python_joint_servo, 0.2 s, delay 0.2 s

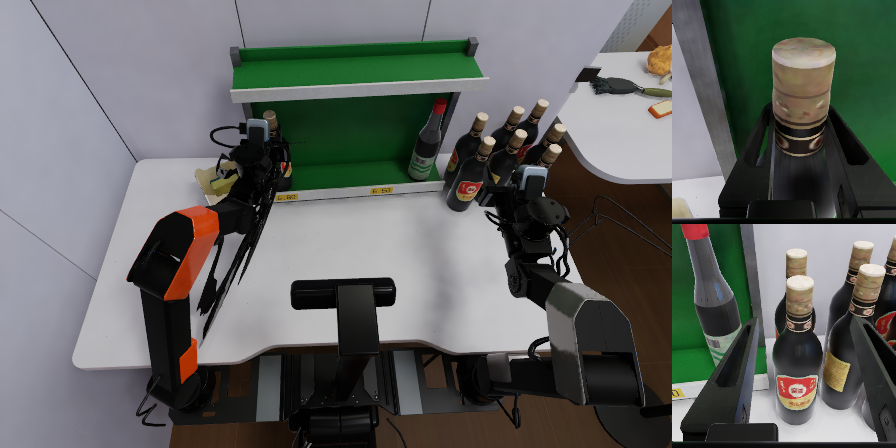R joints -3 81 -31 -49 0 1, 367 -345 264, 100 -5 0, -5 -100 0, 53. L joints -27 115 -70 -46 21 0, 513 143 243, 99 -10 0, -10 -99 0, 28. Camera -131 23 838, 54 -3 -84, -2 -100 2
right.servo_j([-0.052, 1.407, -0.534, -0.851, -0.003, 0.021])
right.gripper.move(0.053)
left.servo_j([-0.466, 2.014, -1.215, -0.804, 0.362, 0.004])
left.gripper.move(0.028)

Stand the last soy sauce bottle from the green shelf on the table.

right.servo_j([-0.051, 1.427, -0.515, -0.812, -0.001, 0.021])
right.gripper.move(0.054)
left.servo_j([-0.480, 1.911, -1.406, -0.582, 0.386, 0.004])
left.gripper.move(0.000)
